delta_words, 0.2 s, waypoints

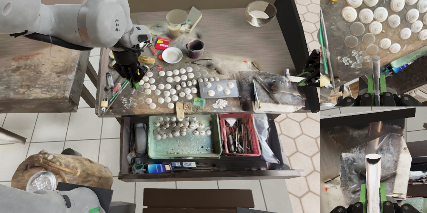R 457 580 375, -11 99 13, -8 12 -99, 20. L -130 594 389, 6 97 -24, 91 -15 -38, 9. Camera 706, -5 90 44, 100 6 0

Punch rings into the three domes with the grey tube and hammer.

R right 9 down 47 away 8 tipnear 8 cw 7 tipright 6 close 20 L left 31 down 51 away 1 tipnear 5 ccw 8 tipleft 10 close 9
